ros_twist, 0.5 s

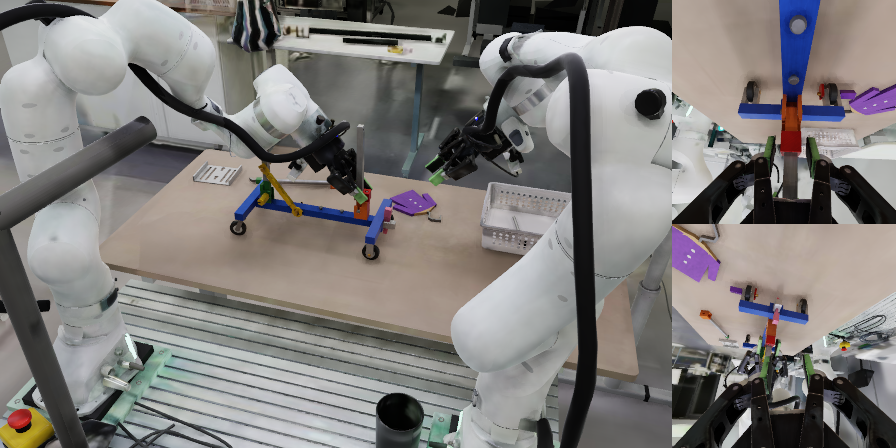R 414 -204 207, -14 66 -74, -94 -32 -11, 38. L 421 -46 128, 0 -64 -77, 100 -1 0, 37. Camera -731 -326 829, 80 24 -55, 29 -96 0

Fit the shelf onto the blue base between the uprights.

right_twist: {linear: {x: 0.030, y: 0.050, z: -0.046}, angular: {x: -0.26, y: -0.11, z: 0.60}}
right_gripper: {position: 0.038}
left_twist: {linear: {x: 0.000, y: 0.000, z: 0.000}, angular: {x: 0.00, y: 0.00, z: 0.00}}
left_gripper: {position: 0.036}
